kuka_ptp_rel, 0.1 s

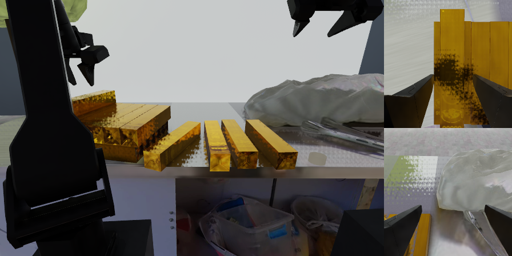R joints -1 70 75 -45 1 1, 352 -229 290, 77 -2 -64, -2 -100 0, 86. L joints 25 113 108 -70 13 40, 405 376 169, 32 -9 -94, -27 -96 0, 52. Camera -177 107 231, 94 -6 -33, -6 -100 0

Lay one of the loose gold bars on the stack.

L: PTP_REL {A1 -0.89, A2 -0.53, A3 -1.08, A4 0.63, A5 -0.22, A6 -0.79}
L: GRIP(52.3)
